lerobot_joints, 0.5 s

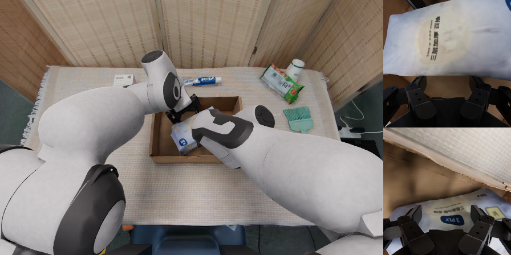R joints 5 12 11 -142 52 159 79, 483 -98 80, 13 37 -92, -41 86 29, 76. L joints -20 33 1 -103 -28 131 105, 584 -20 83, -15 -32 -94, -52 83 -20, 68. Camera 203 -33 852, 40 0 -92, 1 -100 0
{"right_j1.pos": 4.6, "right_j2.pos": 11.8, "right_j3.pos": 11.2, "right_j4.pos": -141.7, "right_j5.pos": 52.3, "right_j6.pos": 158.9, "right_j7.pos": 78.8, "right_grip.pos": 89, "left_j1.pos": -20.3, "left_j2.pos": 33.0, "left_j3.pos": 1.3, "left_j4.pos": -103.3, "left_j5.pos": -28.3, "left_j6.pos": 130.8, "left_j7.pos": 105.0, "left_grip.pos": 80}

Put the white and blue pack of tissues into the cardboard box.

{"right_j1.pos": 4.0, "right_j2.pos": 16.1, "right_j3.pos": 12.5, "right_j4.pos": -138.9, "right_j5.pos": 56.5, "right_j6.pos": 162.5, "right_j7.pos": 73.9, "right_grip.pos": 89, "left_j1.pos": -19.0, "left_j2.pos": 36.2, "left_j3.pos": -0.3, "left_j4.pos": -101.4, "left_j5.pos": -30.8, "left_j6.pos": 132.8, "left_j7.pos": 107.9, "left_grip.pos": 80}
